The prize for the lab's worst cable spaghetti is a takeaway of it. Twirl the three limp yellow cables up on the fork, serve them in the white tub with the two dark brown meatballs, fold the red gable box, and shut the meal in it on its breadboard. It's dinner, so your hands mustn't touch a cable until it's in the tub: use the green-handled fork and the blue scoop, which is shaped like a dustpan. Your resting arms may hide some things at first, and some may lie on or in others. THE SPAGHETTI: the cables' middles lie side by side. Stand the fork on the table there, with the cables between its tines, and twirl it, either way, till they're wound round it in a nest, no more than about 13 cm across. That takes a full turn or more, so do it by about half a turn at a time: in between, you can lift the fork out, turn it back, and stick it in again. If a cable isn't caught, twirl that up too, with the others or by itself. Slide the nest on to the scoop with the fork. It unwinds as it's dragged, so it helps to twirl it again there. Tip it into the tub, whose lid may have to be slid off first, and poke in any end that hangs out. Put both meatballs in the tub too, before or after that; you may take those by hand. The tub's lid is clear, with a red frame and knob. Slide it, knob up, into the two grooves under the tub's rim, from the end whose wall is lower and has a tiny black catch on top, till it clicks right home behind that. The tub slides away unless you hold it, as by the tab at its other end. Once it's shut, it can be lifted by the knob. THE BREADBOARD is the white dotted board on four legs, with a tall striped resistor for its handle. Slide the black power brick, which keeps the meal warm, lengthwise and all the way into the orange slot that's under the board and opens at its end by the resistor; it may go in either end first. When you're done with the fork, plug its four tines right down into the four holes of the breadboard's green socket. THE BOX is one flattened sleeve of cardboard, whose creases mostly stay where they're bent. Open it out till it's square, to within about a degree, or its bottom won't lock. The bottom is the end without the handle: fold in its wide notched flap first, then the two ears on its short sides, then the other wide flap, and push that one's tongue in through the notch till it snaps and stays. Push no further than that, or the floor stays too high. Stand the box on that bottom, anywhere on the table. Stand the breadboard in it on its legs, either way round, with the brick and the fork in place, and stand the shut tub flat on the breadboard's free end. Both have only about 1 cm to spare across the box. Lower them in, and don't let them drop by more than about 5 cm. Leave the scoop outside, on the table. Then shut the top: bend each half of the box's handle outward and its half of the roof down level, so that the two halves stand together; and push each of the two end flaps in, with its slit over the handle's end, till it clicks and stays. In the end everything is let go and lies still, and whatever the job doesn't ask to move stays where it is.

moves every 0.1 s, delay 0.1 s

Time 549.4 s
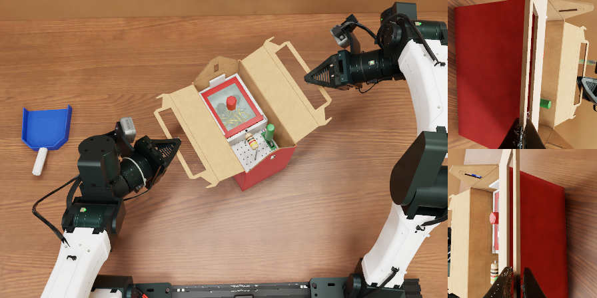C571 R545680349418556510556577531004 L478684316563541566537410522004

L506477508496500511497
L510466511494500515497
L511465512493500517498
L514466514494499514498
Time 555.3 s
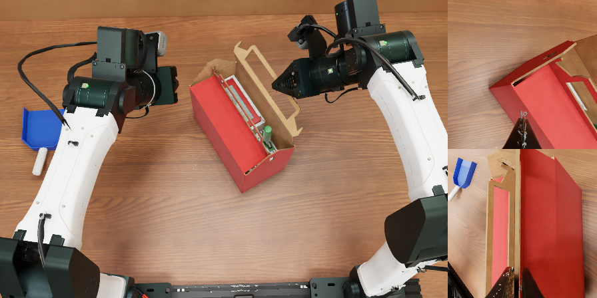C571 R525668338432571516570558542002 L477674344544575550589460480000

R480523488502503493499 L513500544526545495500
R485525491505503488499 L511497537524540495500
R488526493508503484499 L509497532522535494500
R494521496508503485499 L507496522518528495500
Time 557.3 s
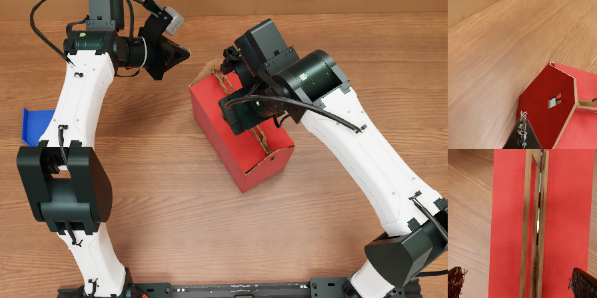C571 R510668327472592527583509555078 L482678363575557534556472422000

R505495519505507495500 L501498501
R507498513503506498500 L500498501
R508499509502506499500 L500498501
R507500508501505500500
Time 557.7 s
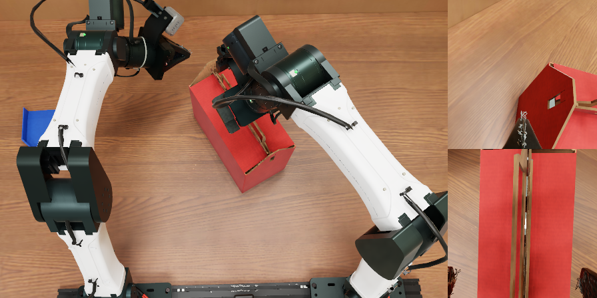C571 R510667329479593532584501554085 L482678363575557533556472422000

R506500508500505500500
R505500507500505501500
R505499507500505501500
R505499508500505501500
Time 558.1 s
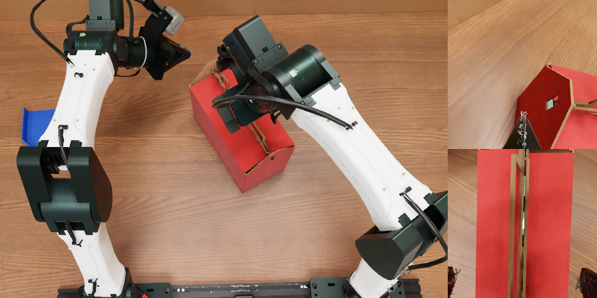C571 R511667329480593532584500554085 L482677362576556533555473421000

R505499508500505501500 L499500502
R505499508500505501500 L499501502
R505499508500505501500 L499501502
R505499508500505501500 L499501501
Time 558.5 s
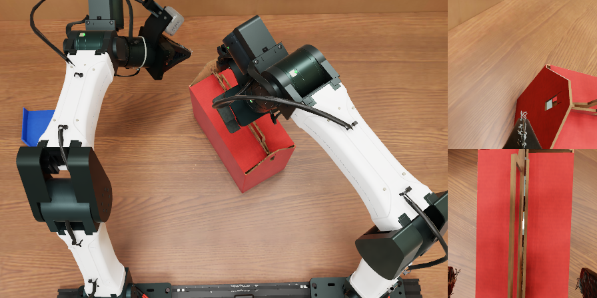C571 R511667329480593532584500554085 L482677363576556533554473421000

R504499507501504501500 L499501501
R503499506501503501500 L499501501
R503499506 L499501501
R502499505 L499501501
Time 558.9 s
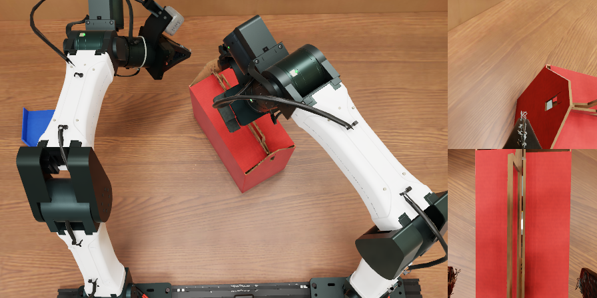C571 R511667330480593532585501552085 L482677363576556533554473421000

R502499505 L499501501
R502499505 L499501501
R502499505
R502500505
R501500505
R500499504
R500500503
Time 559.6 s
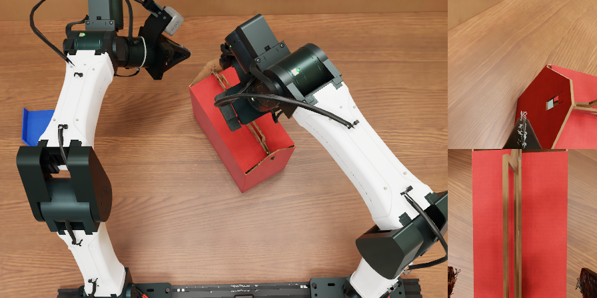C571 R512667330480593532586501551085 L482677363576556533555472421000

R500499503
R500500503
R500500503
R499500503
R499500503
R500500503
R500500503
R499500503
R498510503497500499500
R497520504494499497500
R497527504491499496500
R497529503490498495500
R499527500491498496492
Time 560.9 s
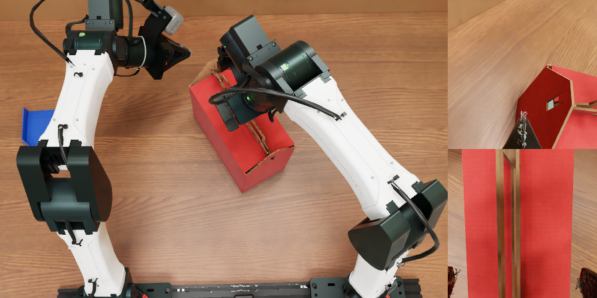C571 R511673331484595527586500551085 L482677363576556533555473421000

R500525498493498497492
R500521497494498499460
R501521496495498499460
R500520497496498500473
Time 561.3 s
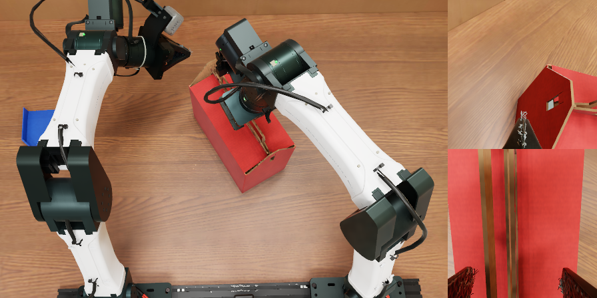C571 R512679331488597522586500550049 L482677363576556533555473421000

R499519496497498500490
R499515496498498501487
R500512495498498501491
R500510495499498501487
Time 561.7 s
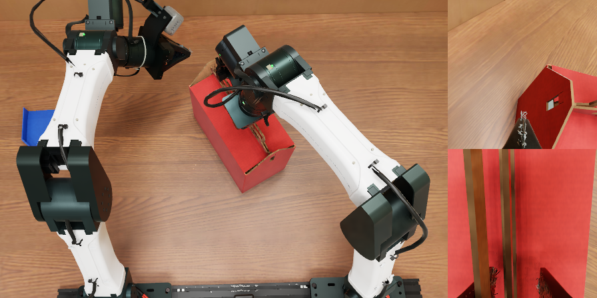C571 R512684331488597521586500550025 L482677363576556533555473421000

R500508496499498502491
R500505496500498502482
R500501495500498502486
R503498496
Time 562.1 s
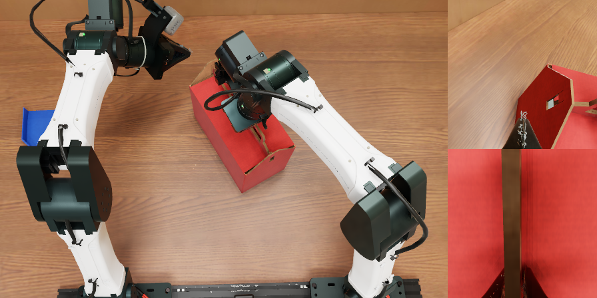C571 R511687331487597519586501551005 L482677363576556533555473421000

R503496496
R503496496
R502497497
R502497497501499499496
R502497497
R502497497
R502497497
R502497497
R502497497
R502497497
R502497497
R502497497
R503497497
R503497498
R503498498
R502498498
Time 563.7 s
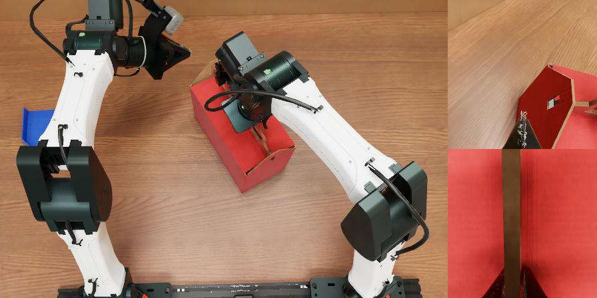C571 R511688331487597519586501551005 L482677363576556533555473421000

R502498498
R502498499
R501496500
R499494502501500500496
R498493502
R497491503
R497491504
R496492504
R497496502500500501496
R498500501499500500496
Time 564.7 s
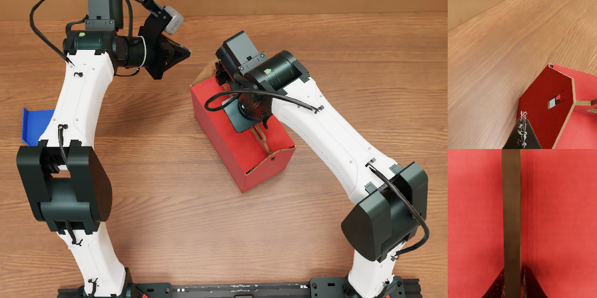C571 R511687331487597519586501551005 L482677363576556533555473421000

R498500500
hold
R499498501500500500496
R499496502501500501496
R499496502
R499496500
R499496500
R499496500
R499496500
R499496500
R499496500
R499496501
R498496501
R498496501
R498496501
R499496501
R499496501
R498491503
R497486504
R497487504
R494490507503500502496
R494497506503500502496
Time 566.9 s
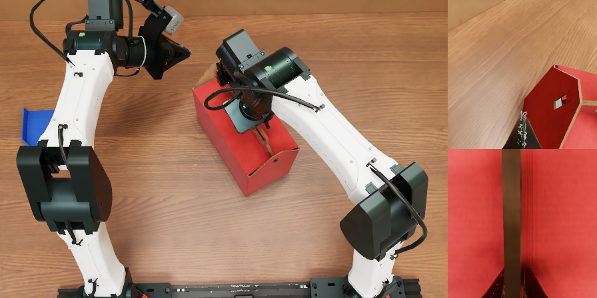C571 R513686329490598517586500551005 L482677363576556533555473421000

R496502505502500502496
R497502505
R497502504
R496501503
R496501503
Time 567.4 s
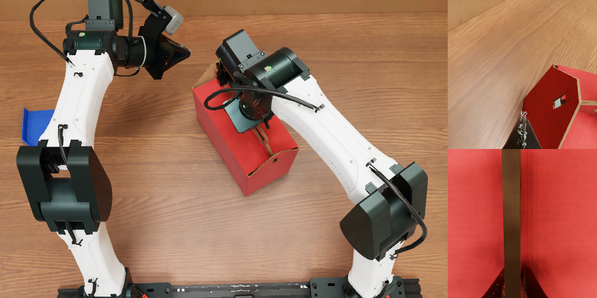C571 R512686330489598517586500551005 L482677363576556533555473421000

R496501503
R497501503
R497501503
R497500502
R498500502
R498500502
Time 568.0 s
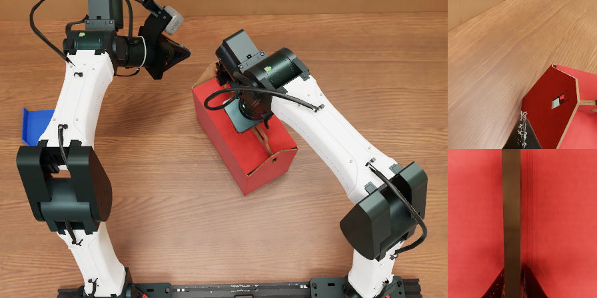C571 R512686330489598518586501551005 L482677363576556533555473421000

R498500502
R497500502
R498500502
R498500501
R498500501
R498500501
R498500501
R498500501
hold
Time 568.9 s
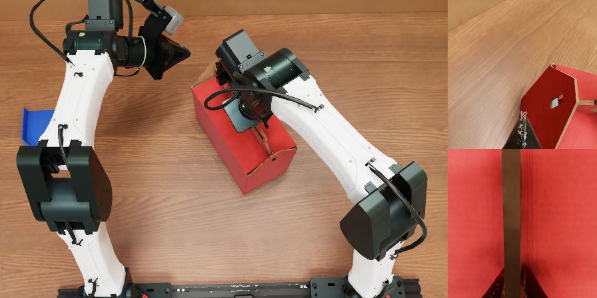C571 R512686330489598518586501551005 L482677363576556533555473421000

hold
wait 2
L508505496499500501500
L516509492
L522514489
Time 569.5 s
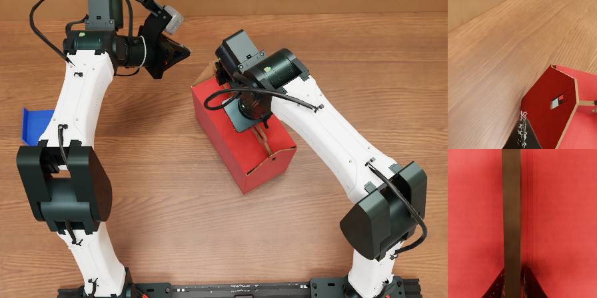C571 R512687331489598518586501551005 L482678364576556534555474421000

L527515484497499500500
L524504482
L518495481
L513489481
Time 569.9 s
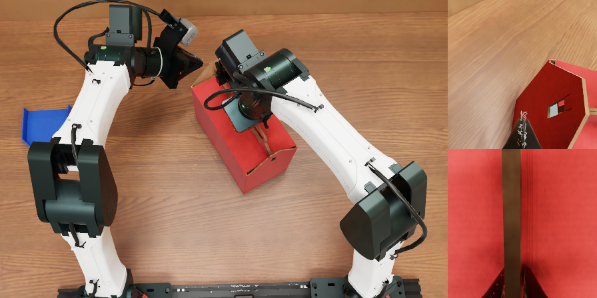C571 R512687331489598518586501551005 L489685361575557533555472422000

L511488481
L511490480
L511492480
L511495480
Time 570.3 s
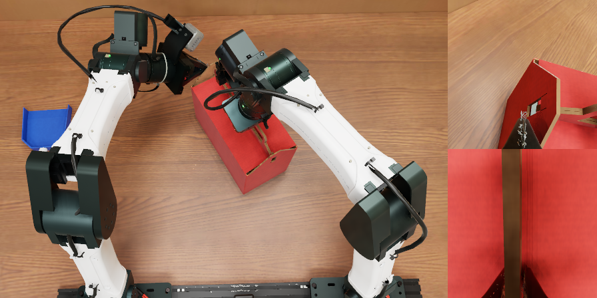C571 R512687331489598518586501551005 L491683357575557534557472422000

L512496479
L513498479
L513499479
L512499480
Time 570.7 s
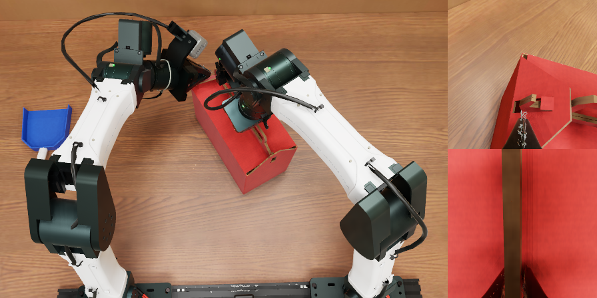C571 R512687331489598518586501551005 L493684355574557536557474422000

L513501478
L513501479497503499500
L513502480496504498500
L508498491496504497500
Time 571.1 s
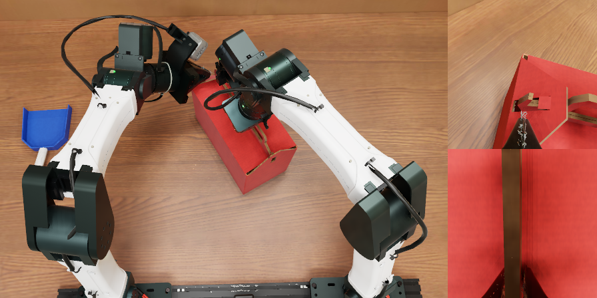C571 R512687331489598518586501551005 L492683354573556539559476423000

L503495501497505497500
L495490509498505497500
L488490515499504497500
L476488515501503498500
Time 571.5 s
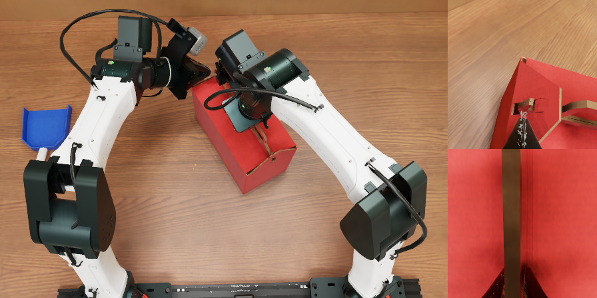C571 R512687331489598518586501551005 L492682355574557535558472423000

L470485514503503498500
L475486510504504498500
L482488507504504498500
L494493502503504498500
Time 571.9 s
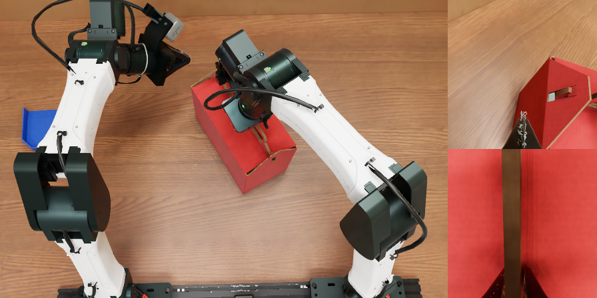C571 R512687331489598518586501551005 L481679361574557535558471424000

L501496500503504498500
L504497497501503499500
L505498497
L504498497
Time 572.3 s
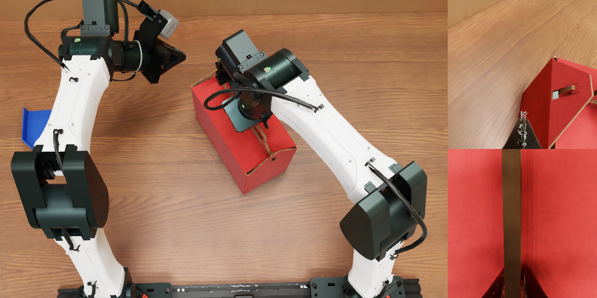C571 R512687331489598518586501551005 L480678361575556535557472423000

L504498497
L504498497
L504498497
L504498497
L504498497
L504498498
L503498498
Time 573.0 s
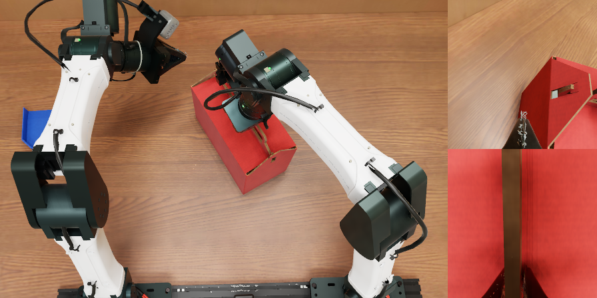C571 R512687331488598518586501551005 L480678361575556535557472422000

L502498499
L502498499
L502499499
hold
hold
L501499499
L501499499
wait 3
L500499486502500502500
L500500473503500503500
L500499450505500505500
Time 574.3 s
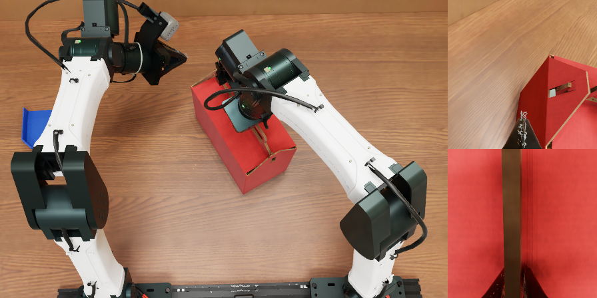C571 R512687331488598518586501551005 L480679359575556534556472422000

L500493438508500506500
L501491430510499507500
L501494429510499508500
L505501431508498508500
